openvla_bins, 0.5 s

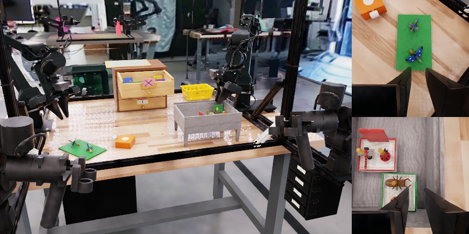R 168 -66 1227, -40 88 24, -23 -35 91, 16. L -398 -5 1099, 38 92 8, -55 30 -78, 18. Camera 503, 0 -93 -36

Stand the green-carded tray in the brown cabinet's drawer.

128 137 131 128 128 128 52 128 128 128 128 128 128 56
